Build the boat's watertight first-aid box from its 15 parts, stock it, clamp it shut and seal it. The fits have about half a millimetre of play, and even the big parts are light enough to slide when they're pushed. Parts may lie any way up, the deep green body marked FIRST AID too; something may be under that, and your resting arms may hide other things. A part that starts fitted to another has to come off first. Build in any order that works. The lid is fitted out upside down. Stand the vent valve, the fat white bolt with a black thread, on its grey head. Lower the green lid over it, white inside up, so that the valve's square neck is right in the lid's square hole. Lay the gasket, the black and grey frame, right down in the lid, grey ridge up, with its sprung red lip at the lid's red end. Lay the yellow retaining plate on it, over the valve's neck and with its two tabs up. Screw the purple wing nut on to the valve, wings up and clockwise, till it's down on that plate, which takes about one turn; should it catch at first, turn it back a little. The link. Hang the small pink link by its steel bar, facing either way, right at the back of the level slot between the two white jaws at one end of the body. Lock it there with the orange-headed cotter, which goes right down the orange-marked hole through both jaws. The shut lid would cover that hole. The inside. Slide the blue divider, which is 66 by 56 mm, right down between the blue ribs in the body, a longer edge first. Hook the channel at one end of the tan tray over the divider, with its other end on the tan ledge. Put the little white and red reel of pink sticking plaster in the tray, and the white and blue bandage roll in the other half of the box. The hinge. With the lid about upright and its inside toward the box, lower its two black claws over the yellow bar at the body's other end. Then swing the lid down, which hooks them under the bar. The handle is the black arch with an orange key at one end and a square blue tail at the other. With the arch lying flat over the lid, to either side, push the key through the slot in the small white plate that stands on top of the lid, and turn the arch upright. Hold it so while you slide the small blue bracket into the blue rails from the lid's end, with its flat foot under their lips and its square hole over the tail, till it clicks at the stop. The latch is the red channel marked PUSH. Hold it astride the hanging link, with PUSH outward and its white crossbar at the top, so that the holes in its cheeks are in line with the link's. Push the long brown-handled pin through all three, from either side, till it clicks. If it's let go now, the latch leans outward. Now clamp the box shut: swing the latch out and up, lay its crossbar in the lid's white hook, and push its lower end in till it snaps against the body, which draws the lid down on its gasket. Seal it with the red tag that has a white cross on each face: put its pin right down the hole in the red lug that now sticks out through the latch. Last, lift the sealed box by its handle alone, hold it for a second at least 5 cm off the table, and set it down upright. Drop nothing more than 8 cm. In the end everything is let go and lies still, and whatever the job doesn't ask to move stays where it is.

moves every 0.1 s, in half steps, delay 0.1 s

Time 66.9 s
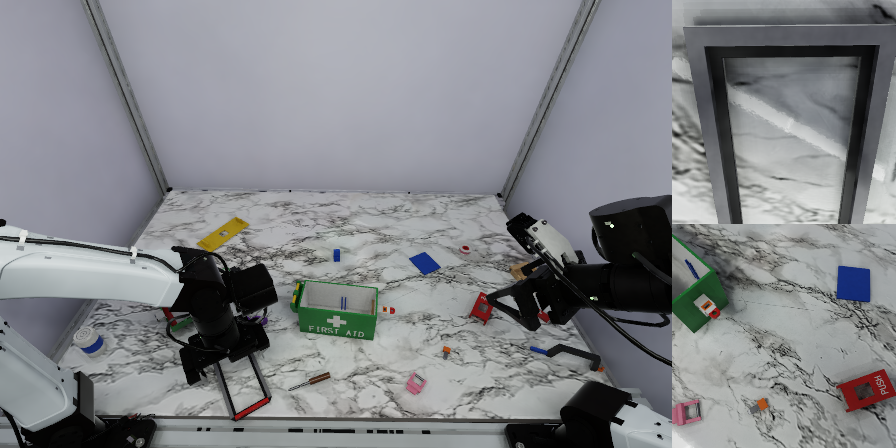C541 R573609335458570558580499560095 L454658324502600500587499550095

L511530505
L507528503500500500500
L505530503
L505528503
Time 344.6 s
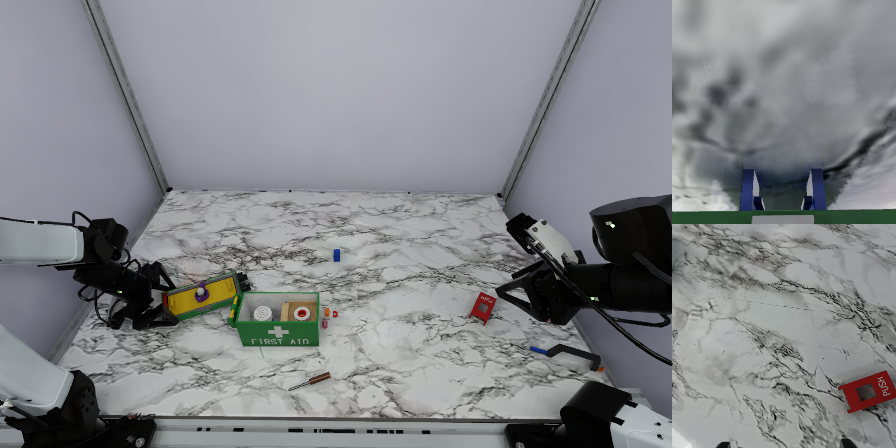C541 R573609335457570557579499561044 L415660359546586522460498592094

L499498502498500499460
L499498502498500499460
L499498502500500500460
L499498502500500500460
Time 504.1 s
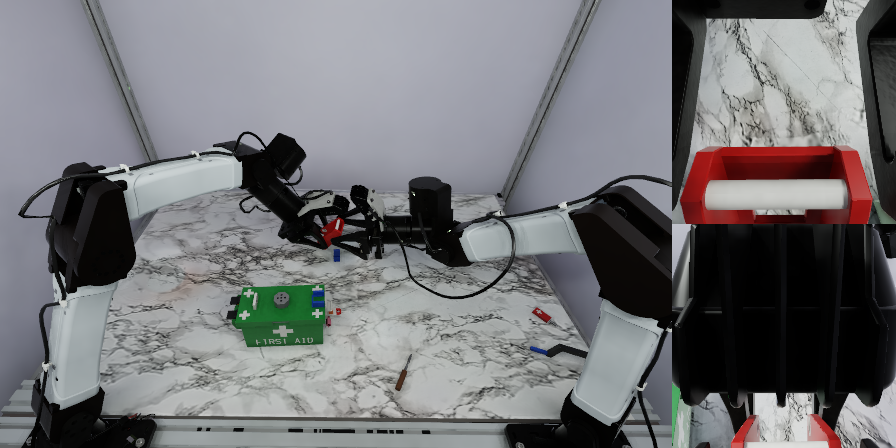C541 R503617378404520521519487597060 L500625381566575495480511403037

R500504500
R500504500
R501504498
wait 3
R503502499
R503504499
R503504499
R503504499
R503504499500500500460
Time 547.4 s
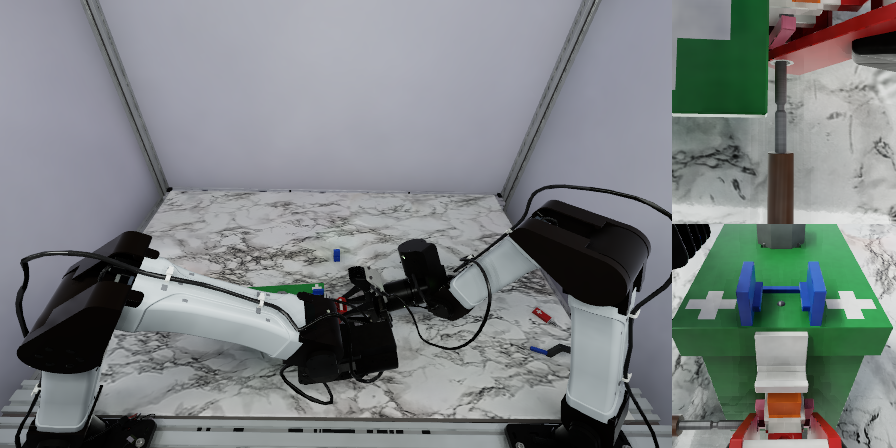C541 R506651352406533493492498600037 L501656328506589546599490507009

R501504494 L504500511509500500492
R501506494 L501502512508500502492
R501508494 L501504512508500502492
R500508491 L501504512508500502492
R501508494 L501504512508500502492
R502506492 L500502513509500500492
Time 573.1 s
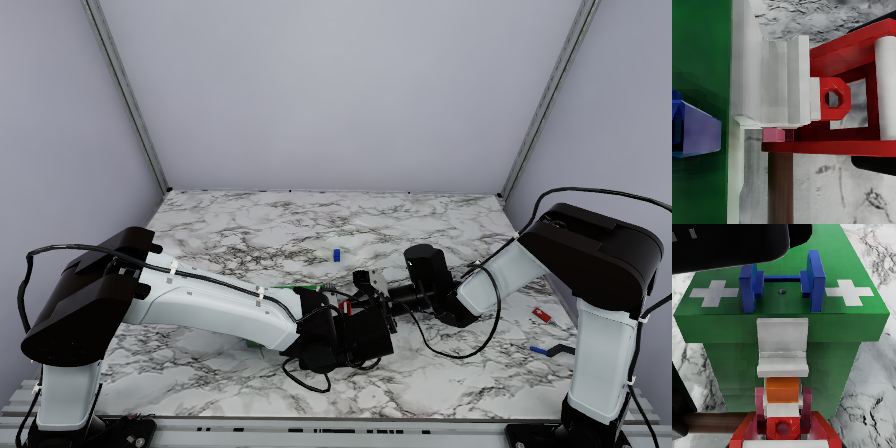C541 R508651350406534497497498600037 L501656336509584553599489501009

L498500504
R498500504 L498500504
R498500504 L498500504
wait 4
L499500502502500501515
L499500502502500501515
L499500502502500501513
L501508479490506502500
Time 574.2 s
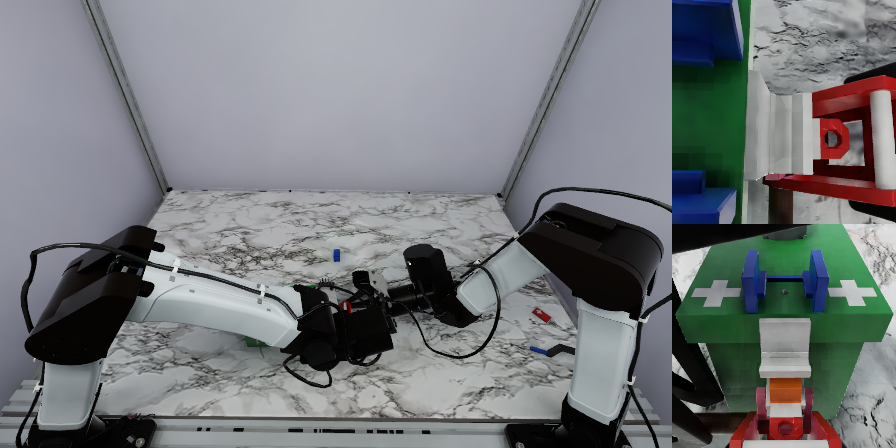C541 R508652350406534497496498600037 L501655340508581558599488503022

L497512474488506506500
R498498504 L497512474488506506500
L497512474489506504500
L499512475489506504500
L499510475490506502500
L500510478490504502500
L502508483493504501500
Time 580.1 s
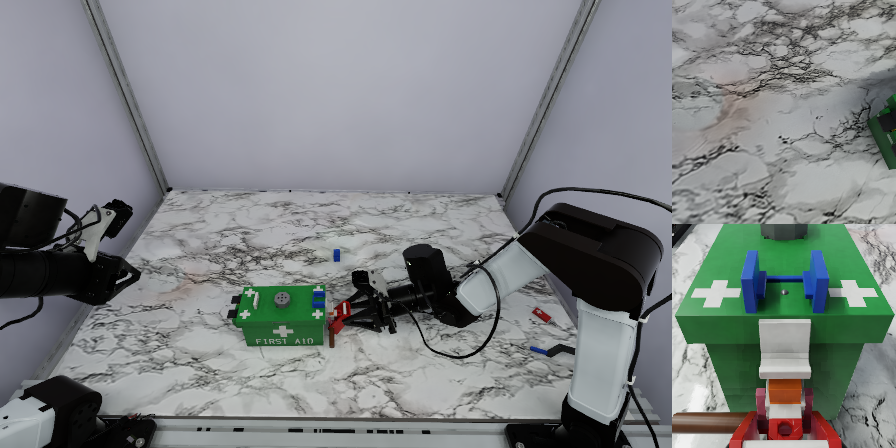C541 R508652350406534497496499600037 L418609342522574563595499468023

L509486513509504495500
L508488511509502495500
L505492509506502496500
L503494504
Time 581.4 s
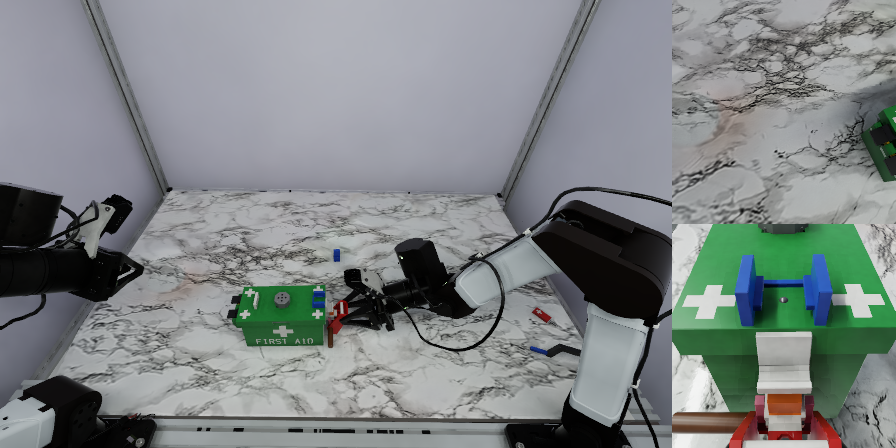C541 R507651350410544497496499600037 L419608343525571566594499467023

R513484500504500469490
R514482498504500469490
R511482496506500469490
R510482498506500469490
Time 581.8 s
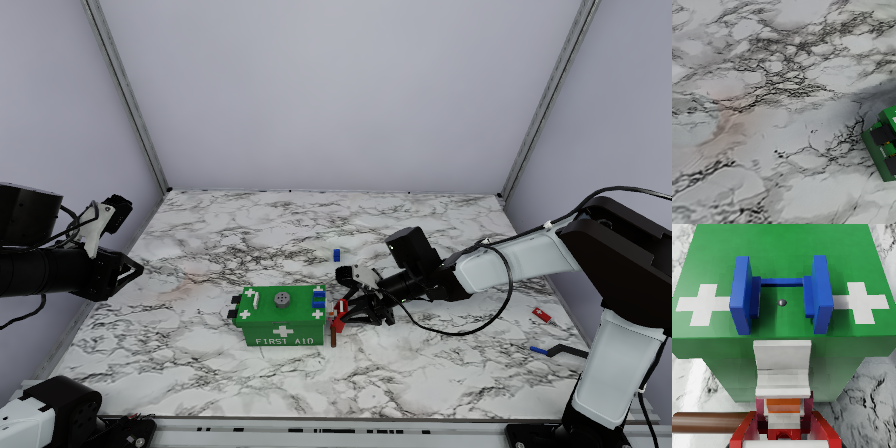C541 R507650350418557497496500600037 L419608343525571566594499467023

R509482500506500469490
R509480500506500469490
R507480499505500471490
R507482499505500471490
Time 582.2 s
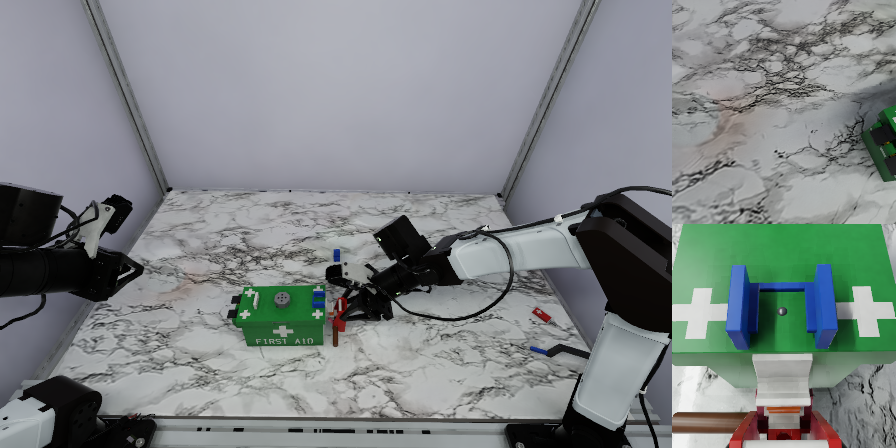C541 R507649350428569497497500600037 L419608343525571566594499467023

R503484499505498471490
R500488500505498471490
R496490503504498473490
R496490503504498473490
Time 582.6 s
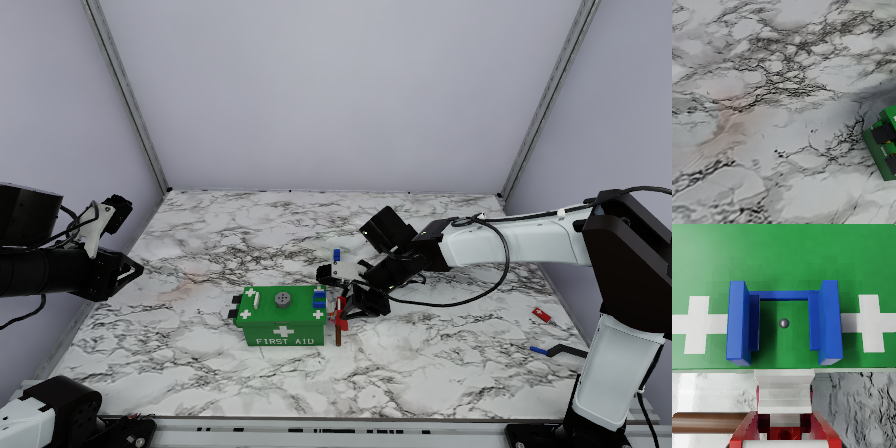C541 R507648350440580498497500600037 L419608343524571566594499467023

R496490503504498473490
R496490503504498473490
R496490503504498473490
R496492503504498473490
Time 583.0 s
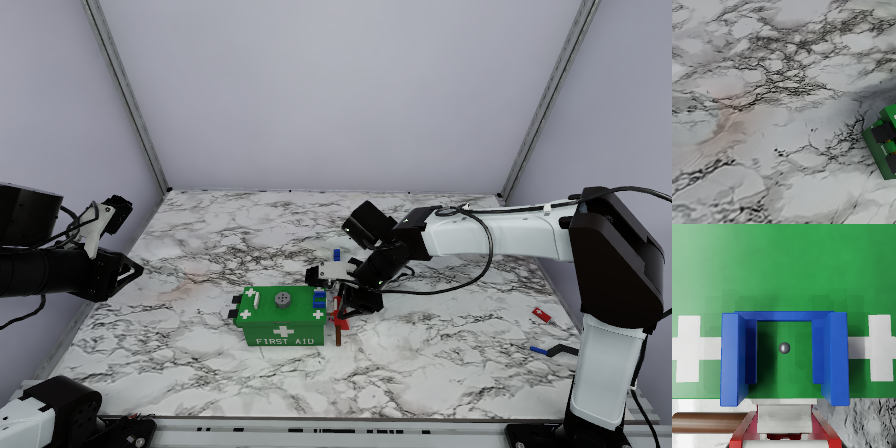C541 R506648350452588497496501600037 L419608343524571566594499467023

R496492503504500473490
R497492501505500476490
R497494501504500478490
R496494503503500479490
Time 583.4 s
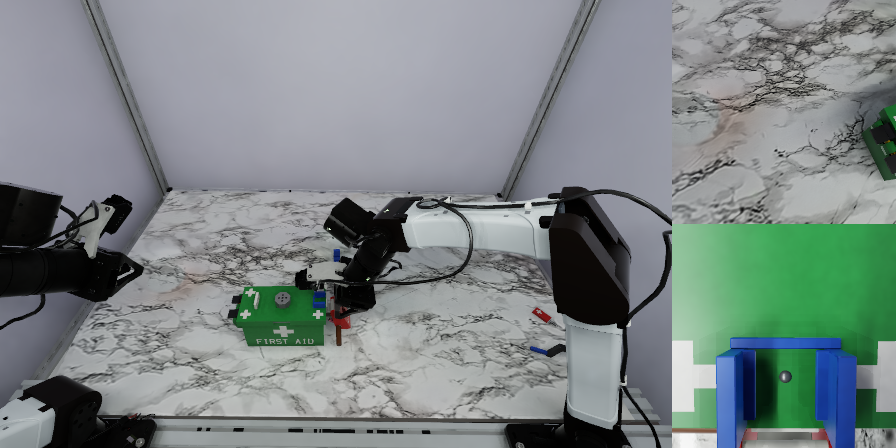C541 R505648350465594498496500600037 L419608343524571566594499467023

R494494504502500481490
R494494504504502482490
R497494505503502495490
R499498506503502508490
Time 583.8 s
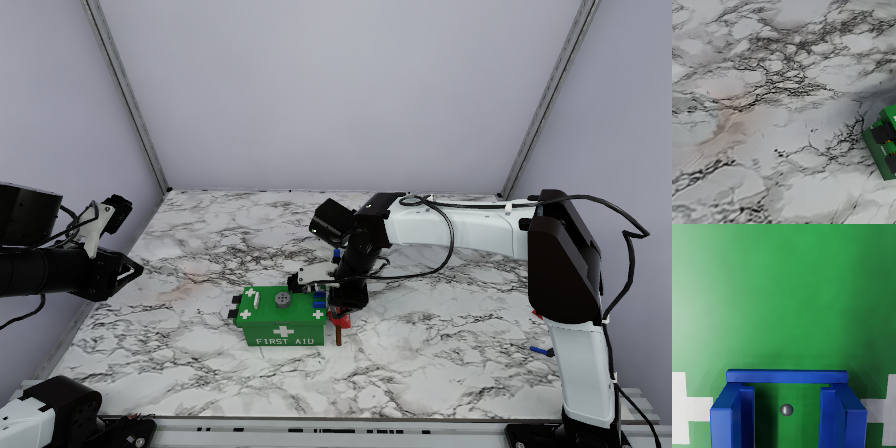C541 R505648350475597498495500600037 L419608343524571566594499467023

R497502507502502519490
R497504505502500523490
R494504504500500527490
R494504504498500528490
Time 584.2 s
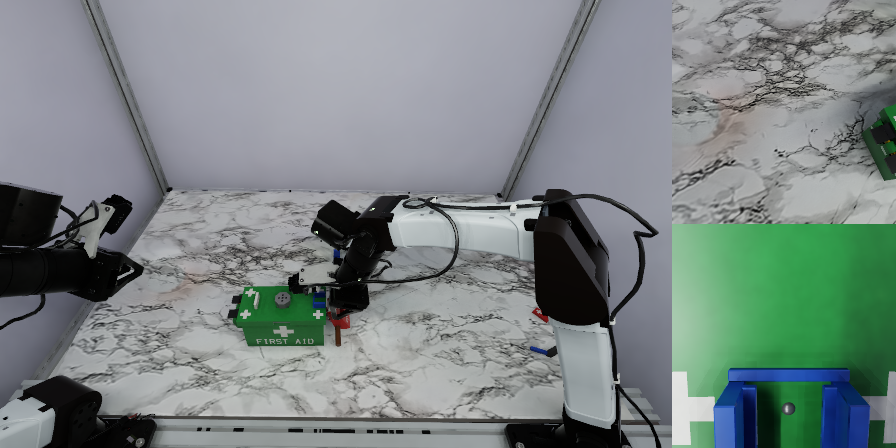C541 R504648350471596500496499600037 L419608343524571566594499467023

R494504504500500529490
R492504503500498529490
R492502503500498527490
R492502503500500527490
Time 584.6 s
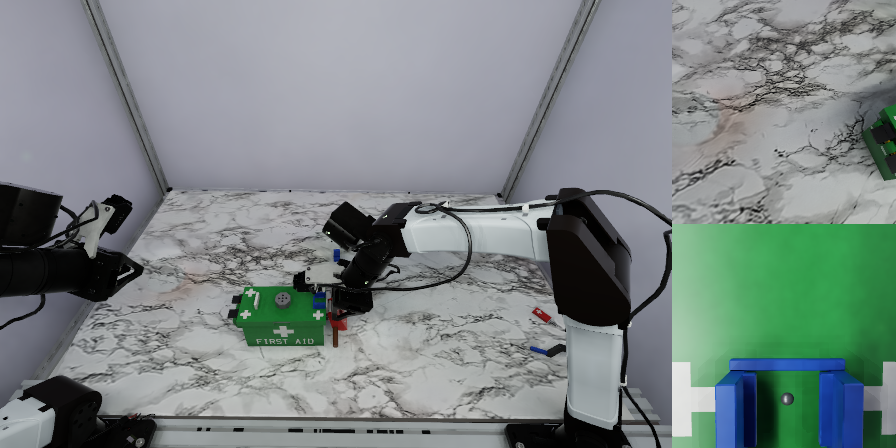C541 R504649350461592499496499600037 L419608343524571566594499467023

R492502503500498527490
R492504503500498529490
R492502503500498529490
R493502501500500529490
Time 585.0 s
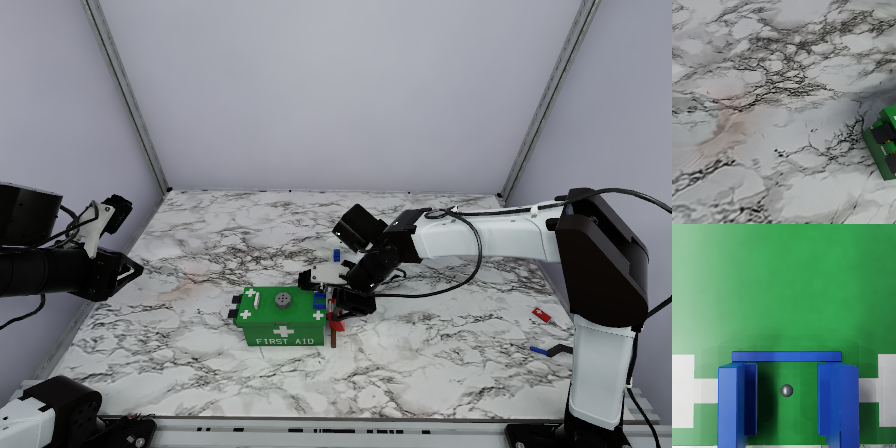C541 R504649350452588499496499600037 L419608343524571566594499467023

R493502501500500527490
R493502501500500527490
R492502503500500527490
R492502503501500529490
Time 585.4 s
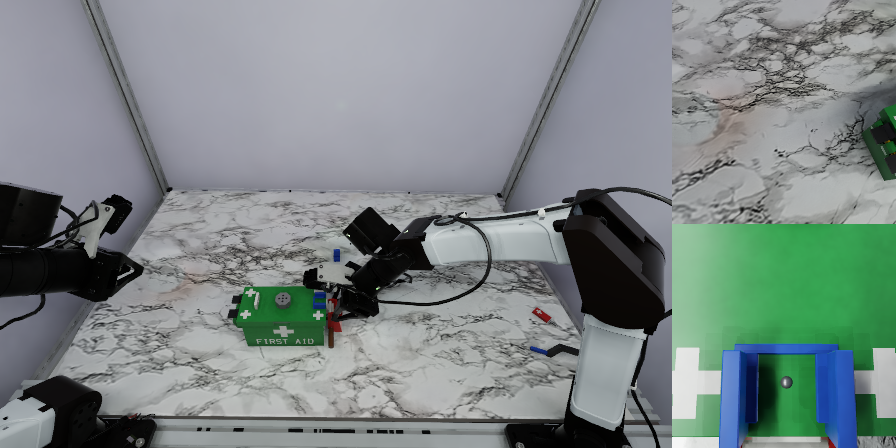C541 R503650350442581498496499600037 L419608343524571566594499467023

R490502502501500529490
R492500503501500529490
R493500501500500522490
R495500502501500516490
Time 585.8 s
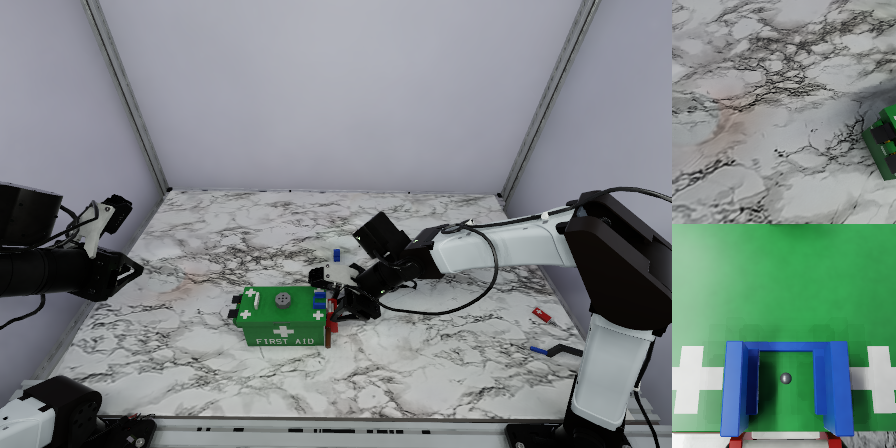C541 R503650350434575498496499600037 L419608343524571566594499467023

R496500500502500510490
R497500501501500507490
R497500501501500507490
R499500502501500507490
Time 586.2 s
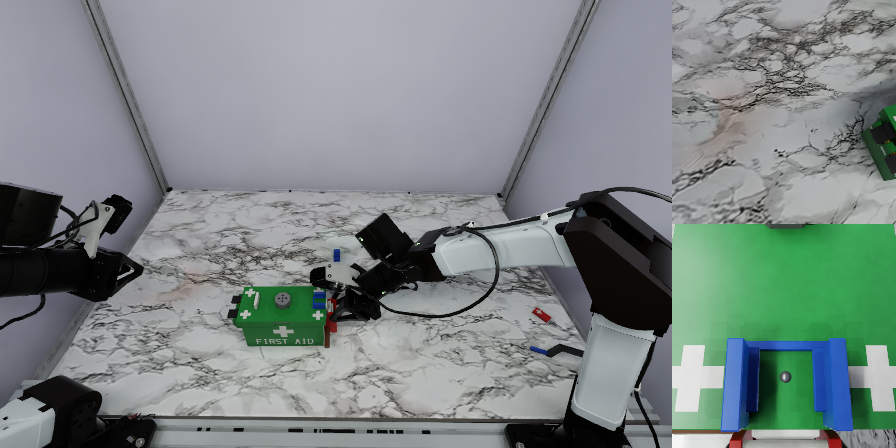C541 R502650350432573498496499600037 L419608343524571566594499467023

hold
hold
hold
R497500501502500505515
R497500501502500505515
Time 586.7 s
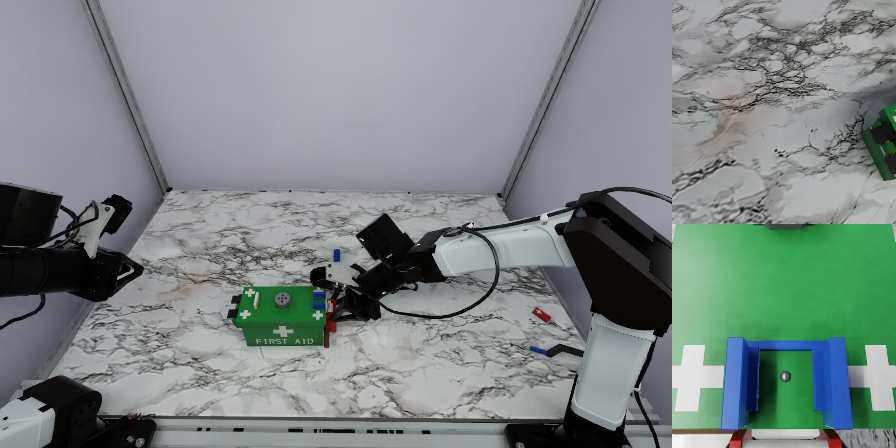C541 R502650350431573498496499600037 L419608343524571566594499467023

R499500502502500505514
R494492504504500506500
R489482508505500509500
R487480509505500509500
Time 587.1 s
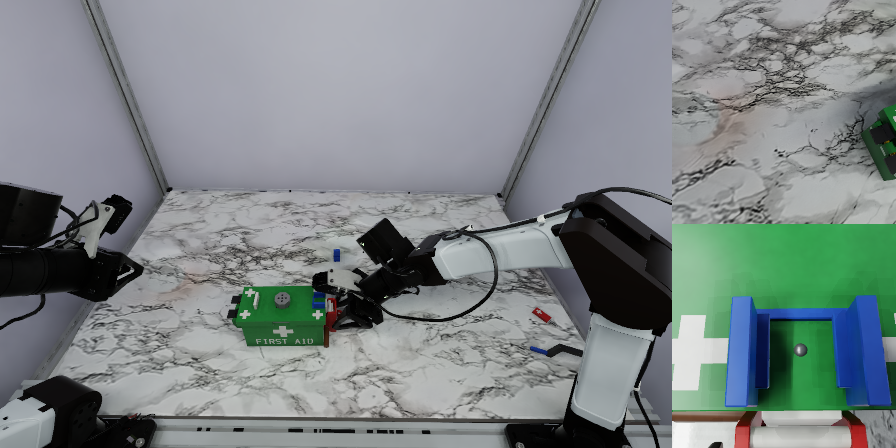C541 R503652349433574497496501600050 L419608343524571566594499467023

R489482508505498509500
R493486505504498506500
R496488503
R497490501
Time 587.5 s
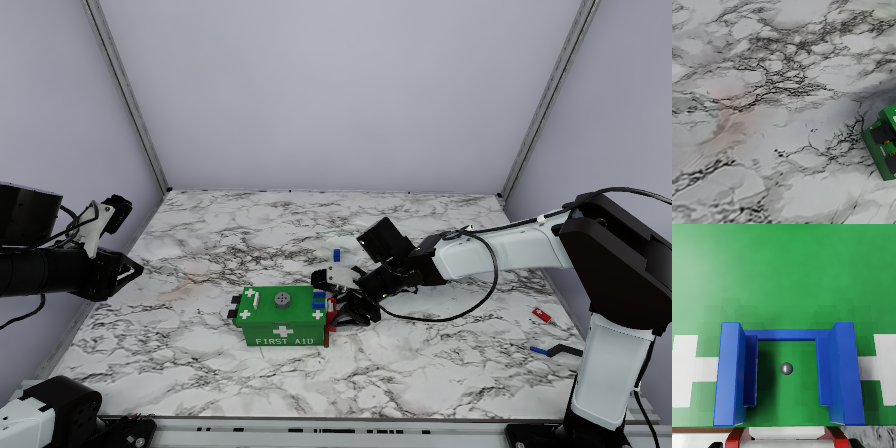C541 R502651350431572499497498600050 L419608343524571566594499467023

R498492499
R498492499
R500492500
R500494500
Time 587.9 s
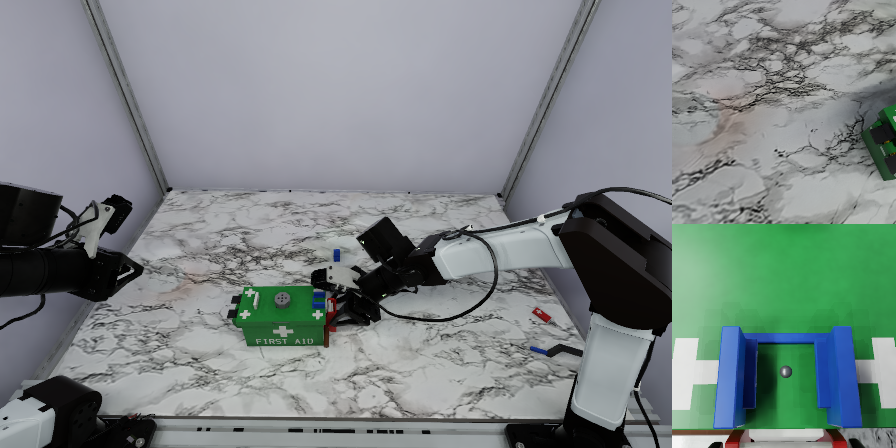C541 R502651350430572499496499600050 L419608343524571566594499467023

R500494500
R498494499
R498494499
R500494500
R500494500
R498494499
R500496500
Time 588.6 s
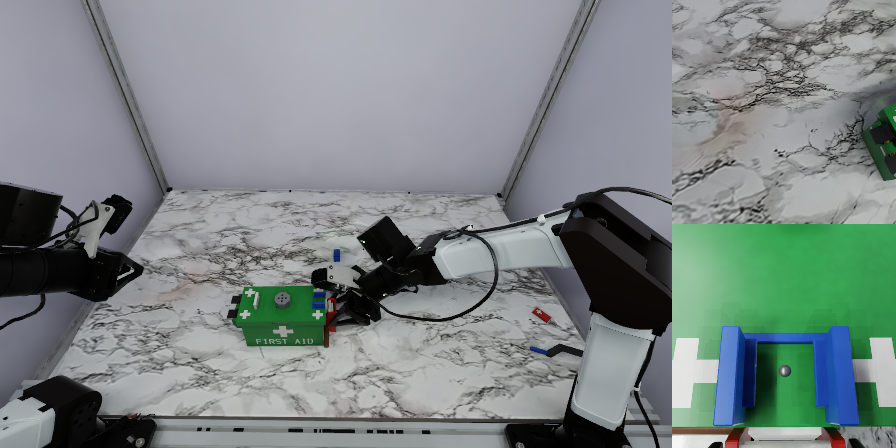C541 R502651350430572498496499600050 L419608343524571566594499467023

hold
hold
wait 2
R517486497
R535474497497500496500
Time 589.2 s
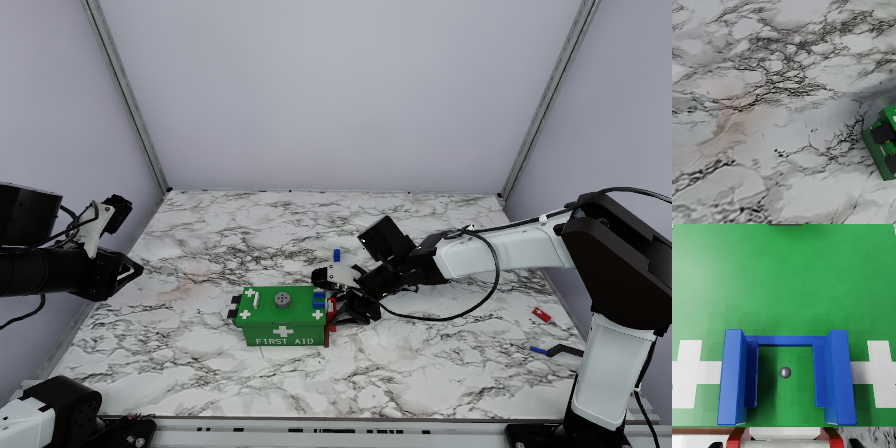C541 R502650350430571498496498600050 L419608343524571566594499467023

R562468501495506493500
R584474505493510488500
R578494500490510484500
R588522493484512477500
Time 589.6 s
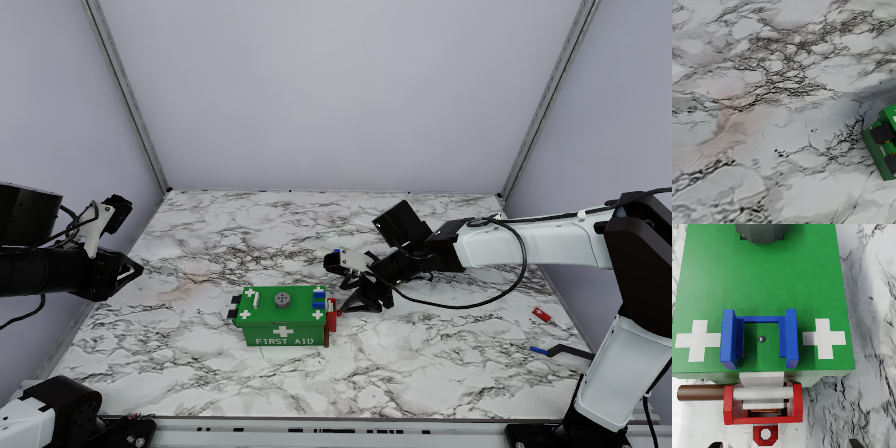C541 R509641353429570503500496600050 L419608343524571566594499467023

R595540488479516470500
R605548490478520467500
R614544495479522465500
R614542497480524464500
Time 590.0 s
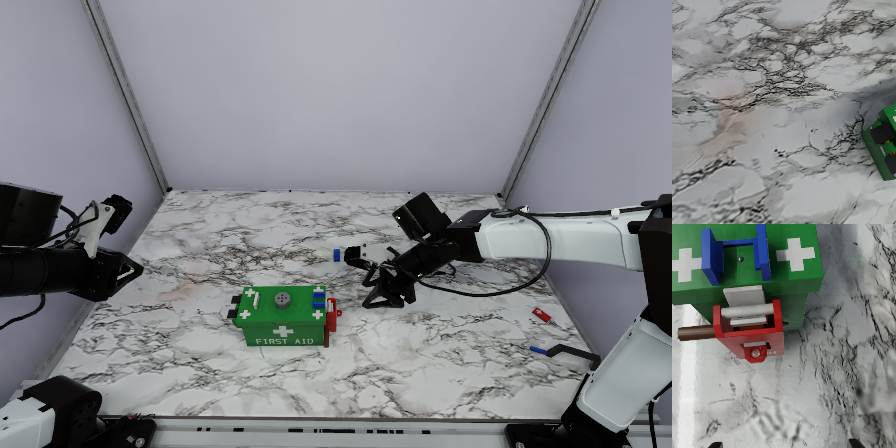C541 R521641354435576503507502600050 L419608343524571566594499467023

R614544497480524464500
R616546494479524461488
R617546492479522461488
R617544492479522461492
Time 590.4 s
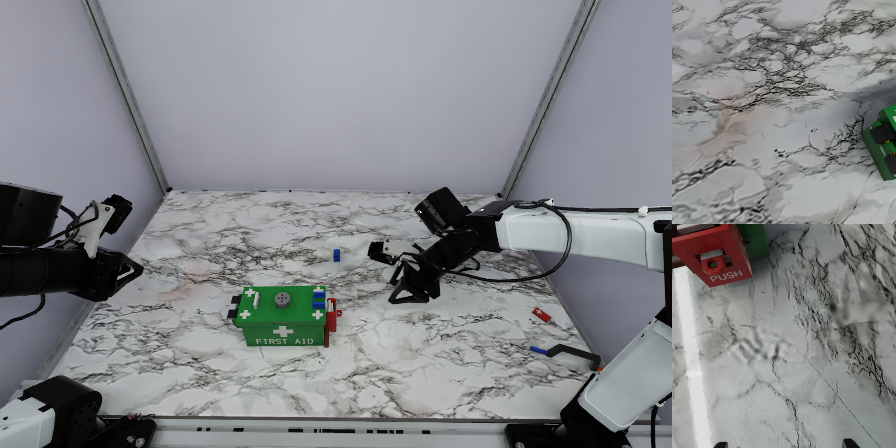C541 R535643357445583505520507598042 L419608343524571566594499467023

R618542490478522463500
R618538490478522463500
R613534490478522463500
R613532490478520463500
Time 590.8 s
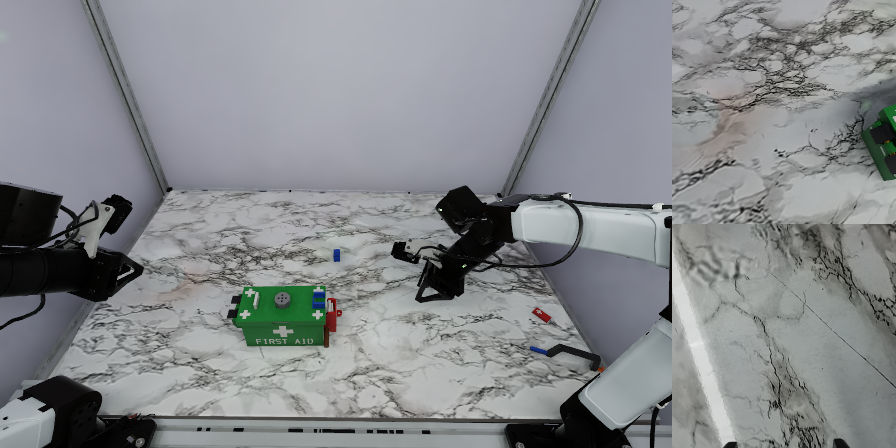C541 R551646358457590505533511594038 L419608343524571566594499467023

R613528490480520464500
R612524494480520464500
R610520497480520464500
R610518497480520464500
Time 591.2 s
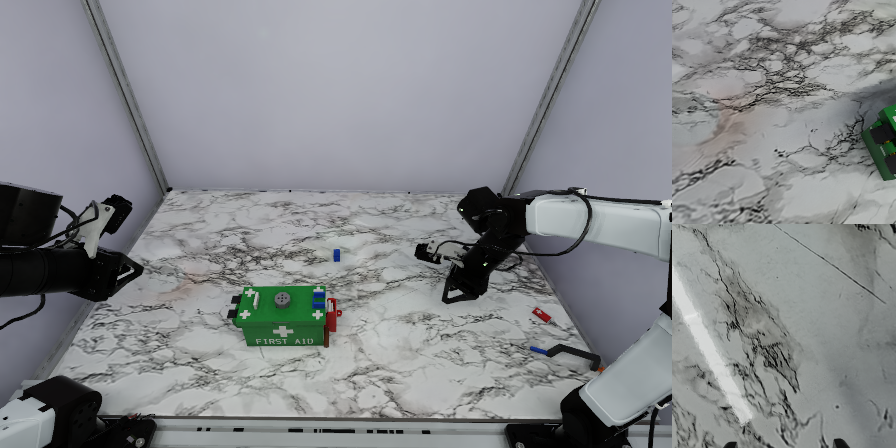C541 R566648359469595503545512588038 L419608343524571566594499467023

R608522496478520463500
R610528493475520464500
R610528493473518463500
R610526493473518463500
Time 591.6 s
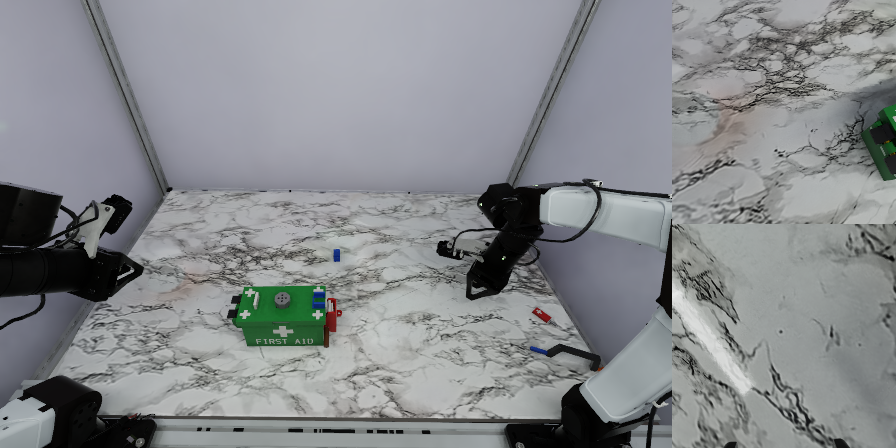C541 R581648361481598501557510582038 L419608343524571566594499467023

R612524494473518463500
R611524491473520465500
R610522488473520465500
R605520488472518466500
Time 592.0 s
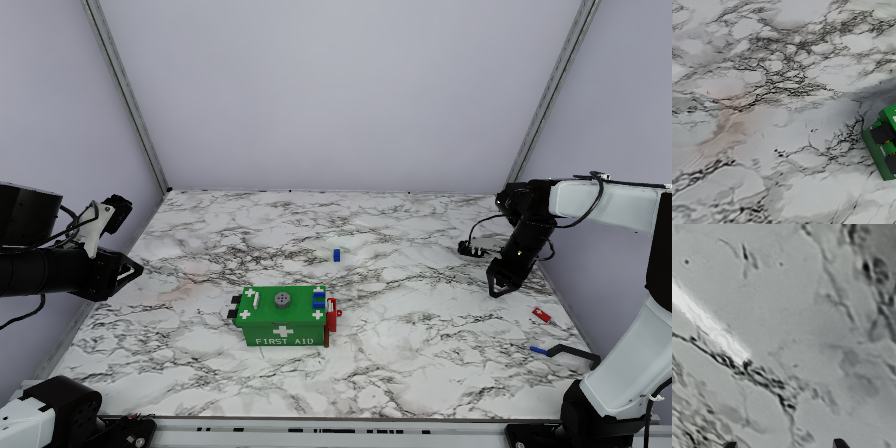C541 R598650364495600495569507572038 L419608343524571566594499467023

R597518487473516469500
R587518486474514472500
R573518482476512475500
R556516480477508478500
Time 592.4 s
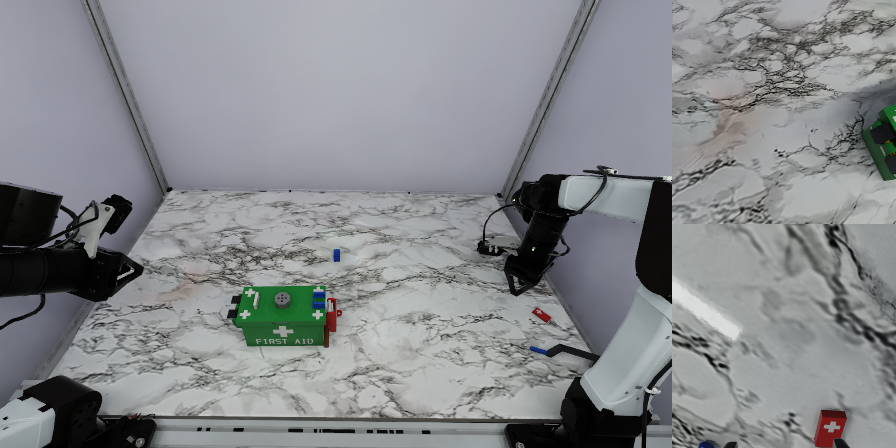C541 R609651365503600491575504566038 L419608343524571566594499467023

R547514480478506481500
R543512481479506483500
R540512481481506484500
R538512481480506486500
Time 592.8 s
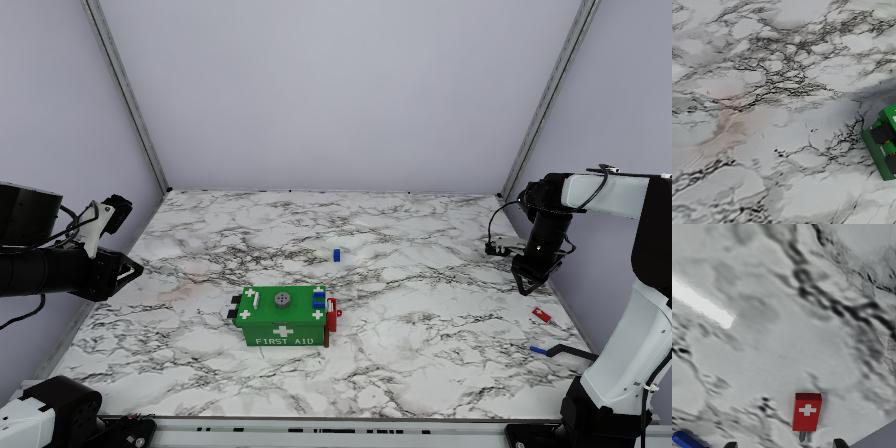C541 R614652366508599488577501563038 L419608343524571566594499467023

R535512479480506486500
R534514481480506486500
R535514479479506488500
R527512480481506489500
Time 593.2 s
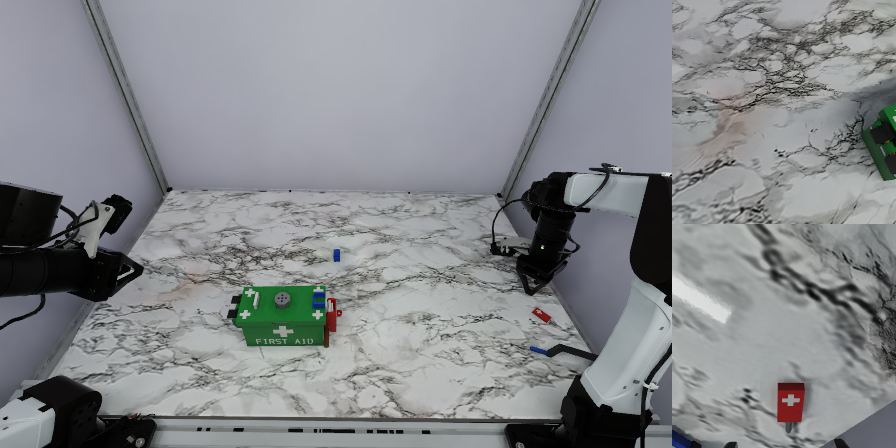C541 R617652366511598486579500562038 L419608343524571566594499467023

R523512480483504490500
R516512476482502491500
R513512477484502492500
R513512477484502492500
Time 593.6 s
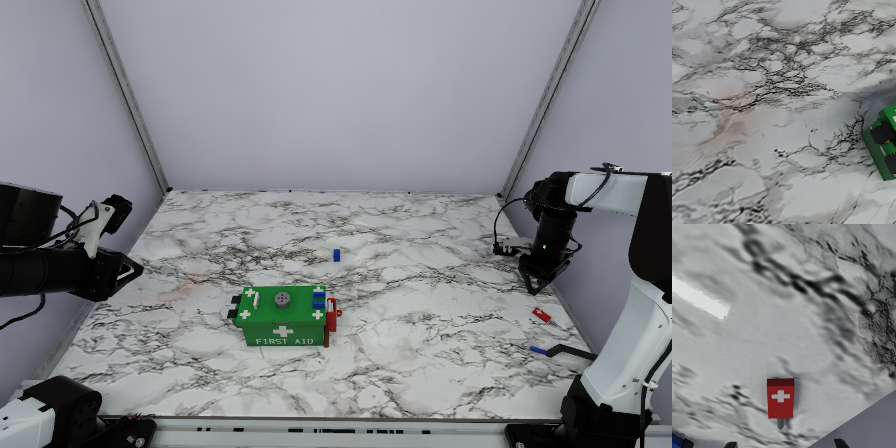C541 R619652366512598486579499561038 L419608343524571566594499467023

R513512477484502492500
R511510481486502493500
R509506486489502495500
R505500494495502497500
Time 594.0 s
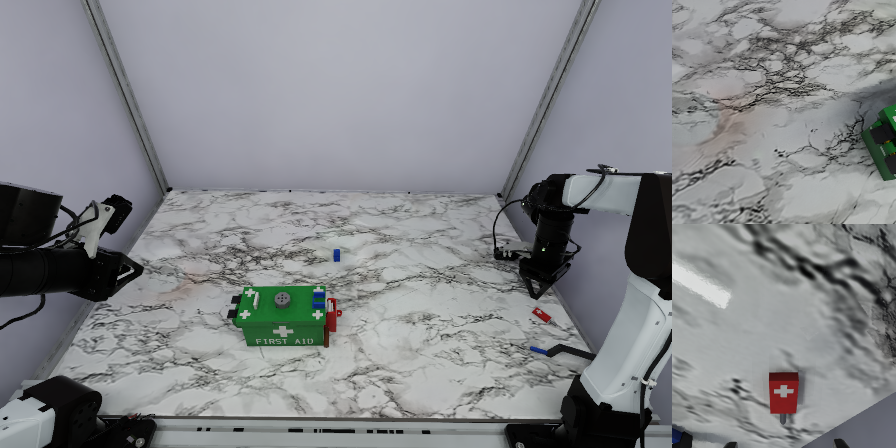C541 R620654364514597480580501561038 L419608343524571566594499467023

R504498497
R500498500
hold
hold
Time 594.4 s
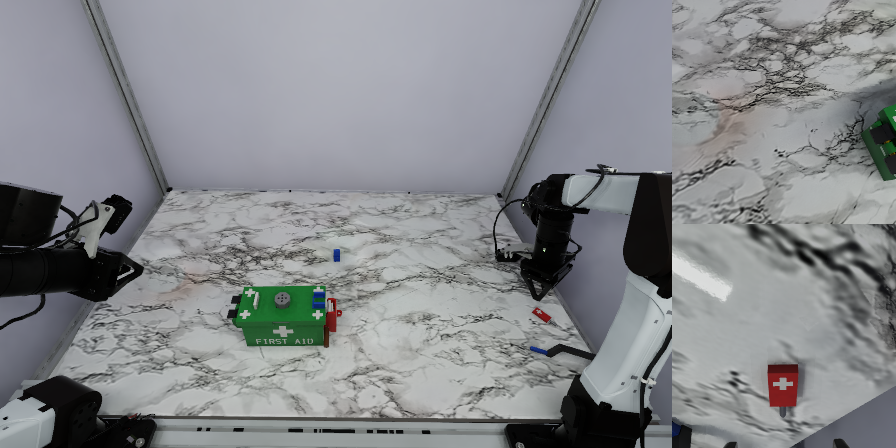C541 R621653363515596478580501560038 L419608343524571566594499467023

hold
R502516501
R506534501504498500500
R506534501
R506542496
R504542495
R503538495
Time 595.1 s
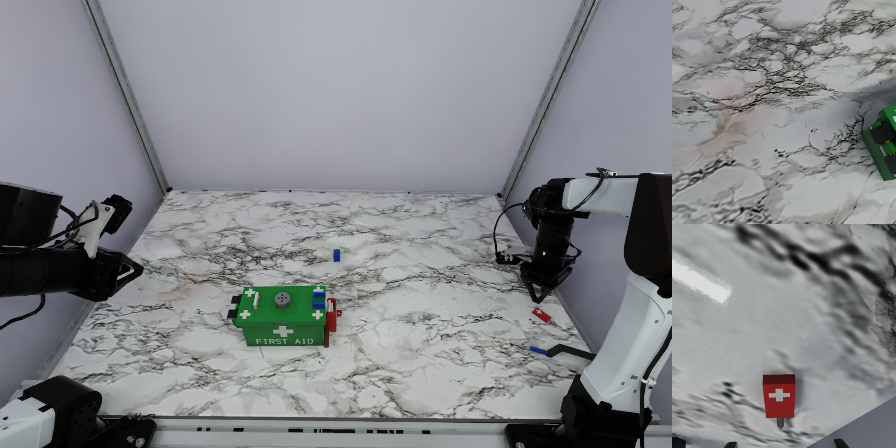C541 R622656363515597479581500559038 L419608343524571566594499467023

R503538495
R504536495
R505538494
R504536491
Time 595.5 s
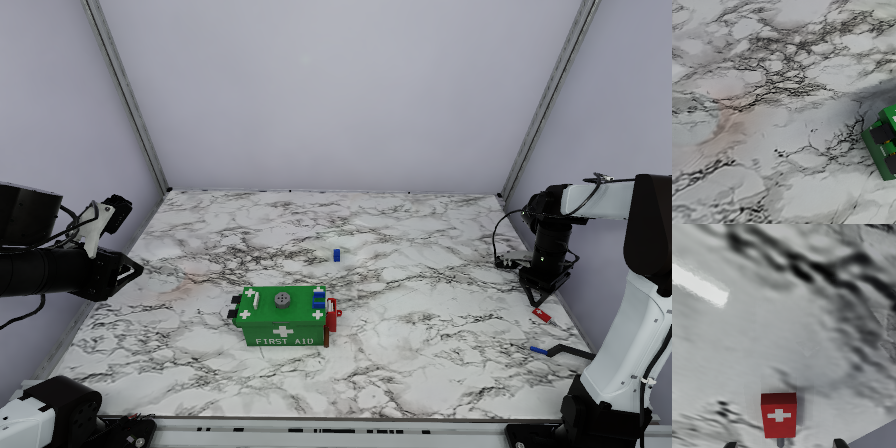C541 R622659363515597480581500559038 L419608343524571566594499467023

R503536490497496501500
R503534490
R503532490
R503526490
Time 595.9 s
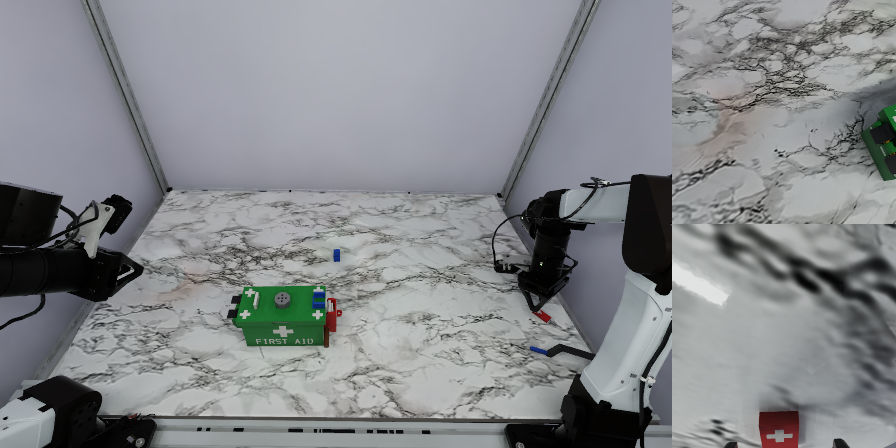C541 R622662362515597479581500559038 L419608343524571566594499467023

R502520492
R501516494
R500516491
R500516491
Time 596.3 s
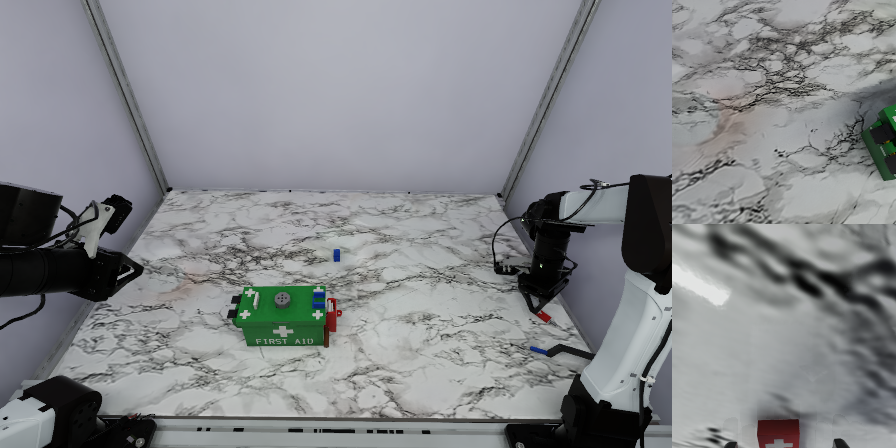C541 R623663362515597479581500559038 L419608343524571566594499467023

R500516491
R501512494
R501508498
R502504501
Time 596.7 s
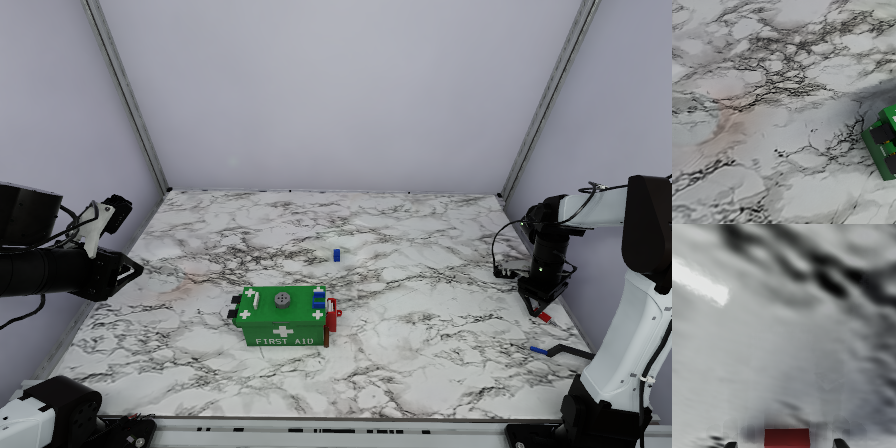C541 R623665361515596478580501560038 L419608343524571566594499467023

hold
hold
hold
hold
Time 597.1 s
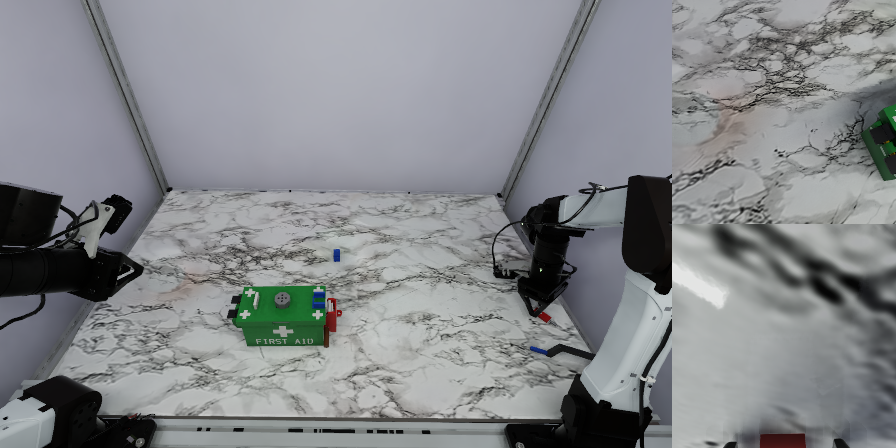C541 R623665361515597479580500560038 L419608343524571566594499467023

R499500497498500499462
R498500499498500499462
R498500499500500500481
R498500499500500500485
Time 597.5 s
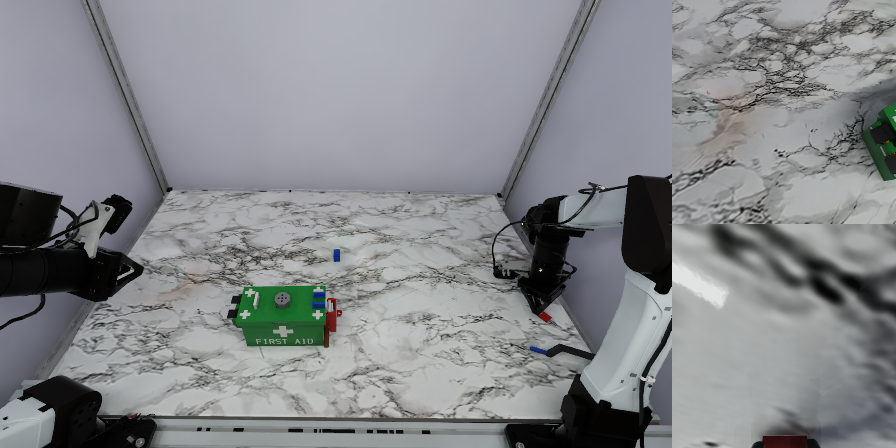C541 R623665361515597479580500560017 L419608343524571566594499467023

R498500499500500500485
R498500499500500500485
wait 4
R496478498 L513480511501506503500
R496456498499500502490 L527458522504512506500
R473448496504496511490 L546442533507520508500
R450444498510492520490 L556440536509524509500
